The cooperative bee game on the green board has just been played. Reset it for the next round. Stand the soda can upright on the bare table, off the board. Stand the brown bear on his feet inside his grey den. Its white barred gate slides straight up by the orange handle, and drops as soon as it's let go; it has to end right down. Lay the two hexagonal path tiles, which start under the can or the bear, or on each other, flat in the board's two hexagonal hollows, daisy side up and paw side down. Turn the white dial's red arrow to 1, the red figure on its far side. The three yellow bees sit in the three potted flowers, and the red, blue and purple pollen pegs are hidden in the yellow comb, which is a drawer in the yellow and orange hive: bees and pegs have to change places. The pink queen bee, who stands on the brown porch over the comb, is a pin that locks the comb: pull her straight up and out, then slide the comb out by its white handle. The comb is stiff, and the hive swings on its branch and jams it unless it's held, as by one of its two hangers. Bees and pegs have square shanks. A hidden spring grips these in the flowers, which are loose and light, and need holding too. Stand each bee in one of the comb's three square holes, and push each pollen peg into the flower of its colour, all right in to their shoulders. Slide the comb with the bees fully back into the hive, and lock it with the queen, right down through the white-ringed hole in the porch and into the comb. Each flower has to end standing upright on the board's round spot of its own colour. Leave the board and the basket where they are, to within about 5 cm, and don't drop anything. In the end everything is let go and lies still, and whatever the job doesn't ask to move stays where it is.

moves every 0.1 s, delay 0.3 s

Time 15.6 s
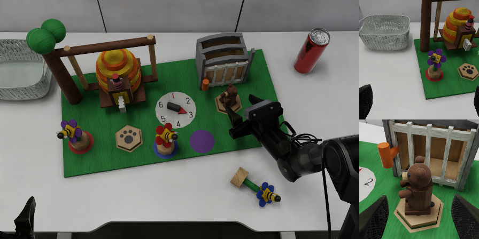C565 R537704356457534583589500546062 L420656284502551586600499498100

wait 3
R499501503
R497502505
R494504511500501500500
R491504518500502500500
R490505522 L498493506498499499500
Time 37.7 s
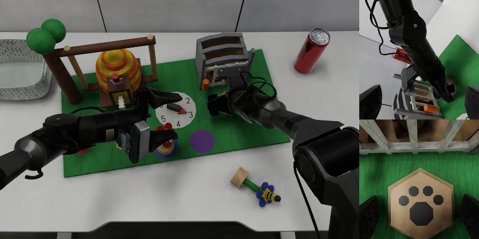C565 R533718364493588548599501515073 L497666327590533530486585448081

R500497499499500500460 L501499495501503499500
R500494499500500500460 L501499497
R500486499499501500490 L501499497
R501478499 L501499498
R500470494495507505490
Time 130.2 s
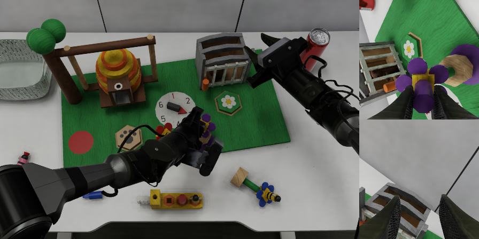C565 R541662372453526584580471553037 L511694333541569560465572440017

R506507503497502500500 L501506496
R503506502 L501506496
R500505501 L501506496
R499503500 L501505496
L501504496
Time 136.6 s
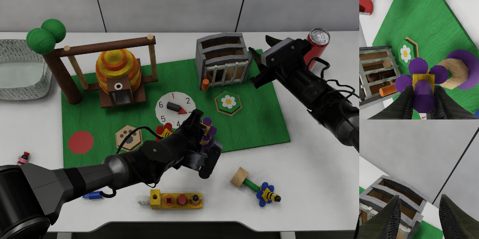C565 R545667372456531584581473552037 L512694332543570557466571439017

R480561454491484500514 L497501505
R473555452491483503500 L498501504
R466549450492482506500 L498501504
R461545449492482508500 L498501504
R457539450491484509500 L498501504
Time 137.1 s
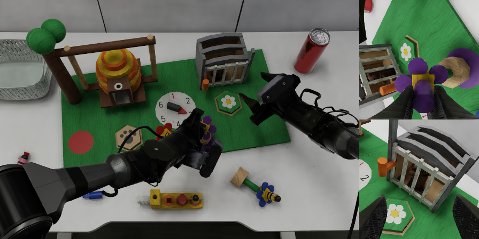C565 R541693356443544569569480570066 L512694332542570558466571438017

R455535451491485509500 L498501504
R465525461493489507500 L498501504
R475517471494492506500 L498501504
R487508483497496504500 L498500504
R494504491 L498501503
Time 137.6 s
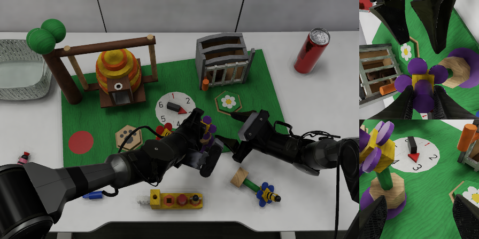C565 R524709337425544549553496585066 L512694333541570558466571438017

R497501494 L498501503
R498501494 L498501504
R498501495 L498501504
R499501495 L498500503
R499501496 L498501503
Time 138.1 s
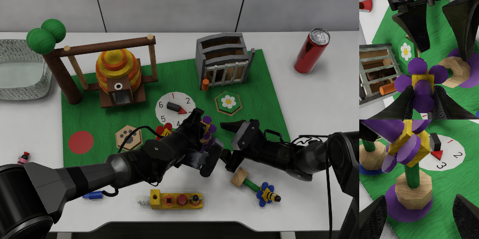C565 R521711335422543545550500587066 L512694333541570558466571438017

R500500498 L498501504
R500500499 L498500503
L498500503
L498501503
R497501501 L498501504
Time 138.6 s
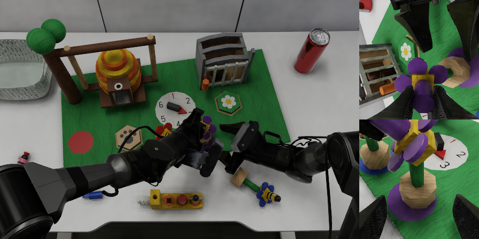C565 R521711333422543545550500587066 L512694333541570558466571438017

R495502503 L498501503
R489505506 L498500503
R485507510500501499500 L498501503
R482508514 L498501504
R481509515 L498500503
R486509513 L498501503
R490507511 L498501503
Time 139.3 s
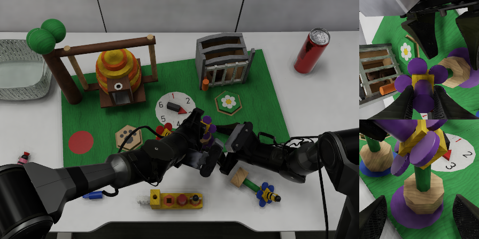C565 R516713335421543545550502587066 L512694333541570558466571438017

R496505508 L498500503
R499503506 L498500504
R500502505 L498501503
R500501505 L498501503
R500501505 L498501504
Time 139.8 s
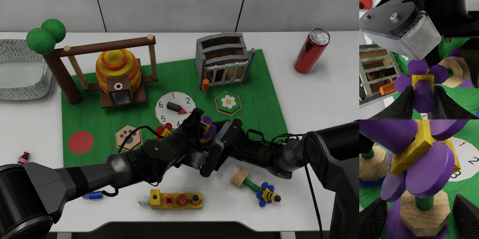C565 R512716337422543545550501586066 L512694333541570558466571438017

R501501504 L498501503
R500501502 L498500503
L498500503
R500500500500500500460 L498501503
R500500500500500500460 L498501504
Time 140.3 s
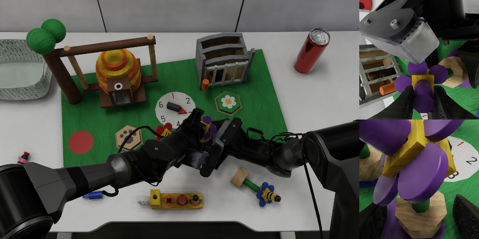C565 R512716338422544545550500586066 L512694333541570558466571438017

R500500500500500500460 L498500503
R500500500500500500460 L498500503
R500500500500500500460 L498501503
R500500500500500500460 L498501503
L498500503
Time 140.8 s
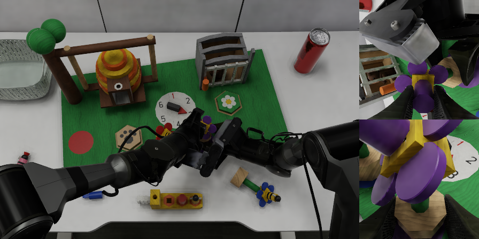C565 R512716338422544545550500586044 L512694333541570558466571438017

L498500503
L498501503
L498501503
L498500503
L498500503
L498501503
L498501503
L498500503
L498501503
L498501504
L499502505
L500504506
L500505508
L500506508
L500506508
L500500500500500500490
R500499499503499499490
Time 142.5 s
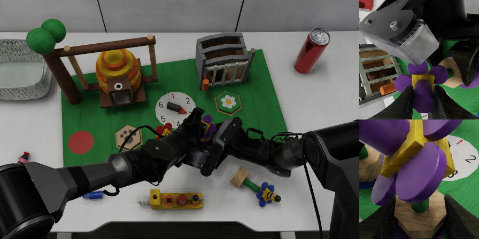C565 R512716338423544546552503585044 L512694333541570558466571438017

R500499500
R499500499 L499499500
R499500499
L498498500
L498497500
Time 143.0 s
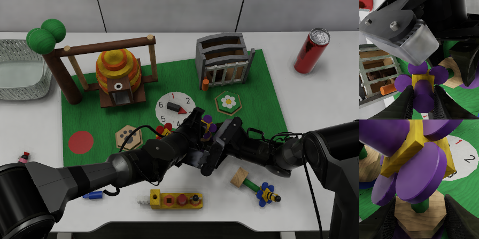C565 R512716339423544546552502586044 L512694333541570558466571439017

L498497500
L499497501
L499497501
L499497501
L499497501500499499517
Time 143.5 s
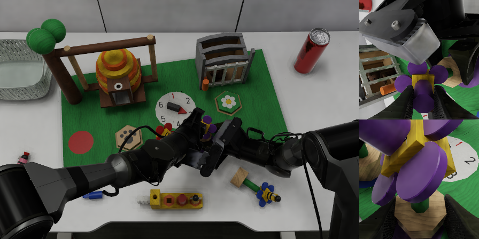C565 R512716338423544546551499586044 L512694333541570558465571439017

L499497501500499499517
L499497502500499499513
R501500500497501502490 L500491506
R501500500497501502490 L500491506
R500500500497501501490 L500491505
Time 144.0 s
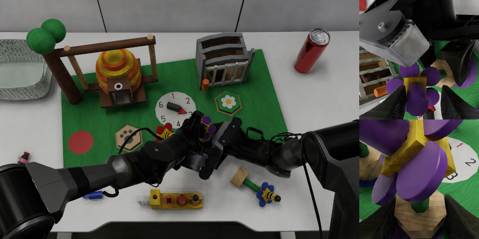C565 R512716338423543546550497586044 L511696331541572556464569438033

L499489503
L498487500
L495482494
L493479489
L491478485
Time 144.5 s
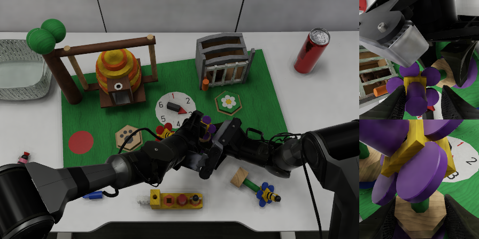C565 R511716338422543546551501586044 L511695331541572556465569437033

L490478484
L491482487
L492486491
R501498500 L494491495
R501496500 L496494498
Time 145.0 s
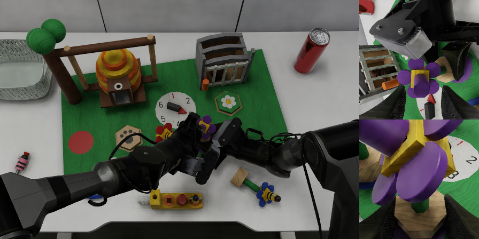C565 R511716338422543546551501586044 L509688326542571557466570437033

R500495498 L497495500
R500492496 L498496500
R500494494 L498496500
R500496491 L498495500
R500500492 L498496500
